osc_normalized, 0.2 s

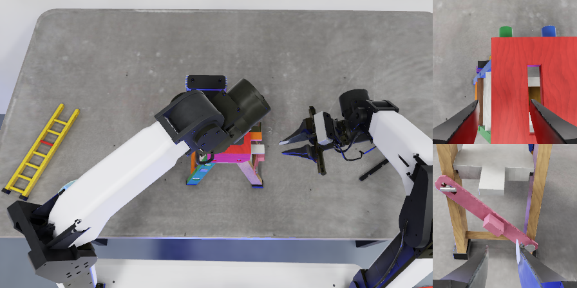R 336 -147 111, -3 84 -55, 100 3 -1, 22. L 310 27 265, 51 1 -86, 1 -100 -1, 39. Camera 13 15 839, 41 1 -91, 2 -100 0

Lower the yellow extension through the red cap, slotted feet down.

[0.000, 0.000, 0.000, 0.000, 0.000, 0.000, 0.49, 0.020, 0.136, 0.041, -0.041, 0.033, 0.188, 0.11]
